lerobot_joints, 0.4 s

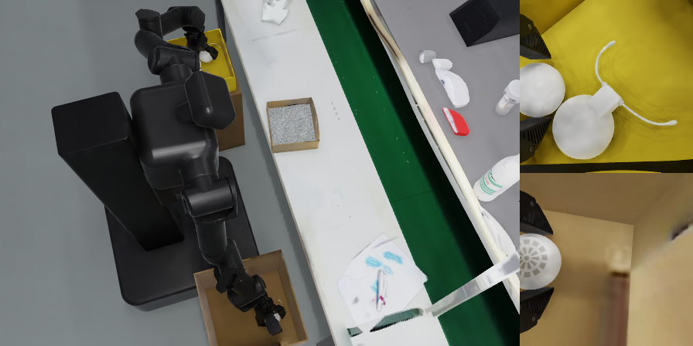R joints 3 -20 -2 -25 -89 3 -6, 127 -510 -380, 19 -23 -95, -98 -14 -16, 65. L joints 27 55 20 -56 -85 -45 -14, 158 682 -176, 24 14 -96, -84 52 -14, 73. Camera 14 -705 1721, 11 37 -92, 96 -28 0
{"right_j1.pos": 3.4, "right_j2.pos": -19.9, "right_j3.pos": -1.7, "right_j4.pos": -24.9, "right_j5.pos": -89.2, "right_j6.pos": 3.1, "right_j7.pos": -6.3, "right_grip.pos": 61, "left_j1.pos": 26.8, "left_j2.pos": 55.2, "left_j3.pos": 19.9, "left_j4.pos": -56.0, "left_j5.pos": -84.7, "left_j6.pos": -44.6, "left_j7.pos": -14.3, "left_grip.pos": 67}

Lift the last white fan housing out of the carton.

{"right_j1.pos": 7.9, "right_j2.pos": -20.0, "right_j3.pos": -2.7, "right_j4.pos": -32.9, "right_j5.pos": -90.3, "right_j6.pos": 3.1, "right_j7.pos": -9.9, "right_grip.pos": 37, "left_j1.pos": 33.2, "left_j2.pos": 55.0, "left_j3.pos": 25.3, "left_j4.pos": -61.6, "left_j5.pos": -81.5, "left_j6.pos": -45.1, "left_j7.pos": -17.4, "left_grip.pos": 71}
